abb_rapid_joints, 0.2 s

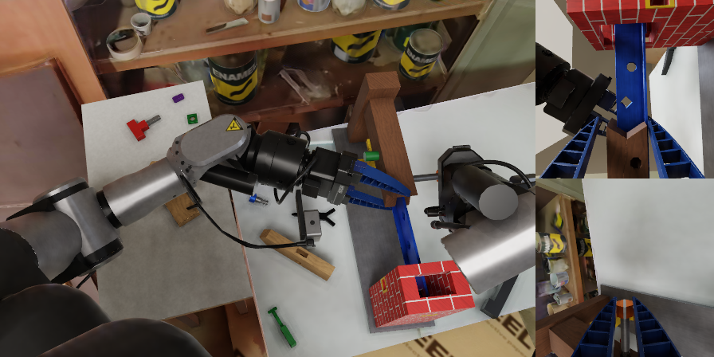R joints -99 -49 93 -87 -72 39 30, 560 -26 127, 54 28 -79, -53 -62 -58, 19. L joints -23 25 -12 -84 -66 -48 88, 471 8 140, 42 -91 -2, 0 2 -100, 60. Camera 152 -21 775, 29 28 -91, 69 -72 0
T_ROB_R: MoveAbsJ [-98.5,-48.7,93.2,-87.0,-72.0,39.2,29.6], vmax, fine, tool0;
T_ROB_R: g_MoveTo 18.9;
T_ROB_L: MoveAbsJ [-22.7,25.2,-12.0,-84.0,-66.0,-47.9,88.4], vmax, fine, tool0;
T_ROB_L: g_MoveTo 59.7;

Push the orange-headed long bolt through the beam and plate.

T_ROB_R: MoveAbsJ [-98.7,-48.6,93.2,-87.7,-71.4,39.6,30.6], vmax, fine, tool0;
T_ROB_R: g_MoveTo 0.0;
T_ROB_L: g_MoveTo 59.6;
